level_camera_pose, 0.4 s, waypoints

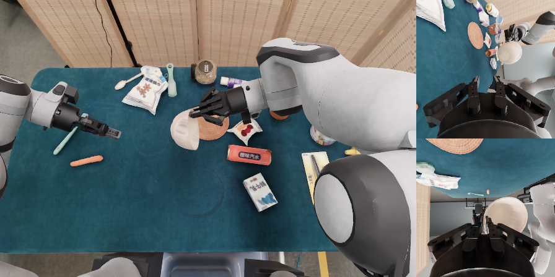R -39 655 341, -95 26 -16, 15 -5 -99, 6. L -285 681 280, 86 47 -19, 43 -88 -22, 36. Camera 861, 0 93 36, 100 0 0
R490664335405526484515495401006 L429670320586547481543412478036

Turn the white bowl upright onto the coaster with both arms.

R496672348436575483511487401000 L397681328551585487577449462036
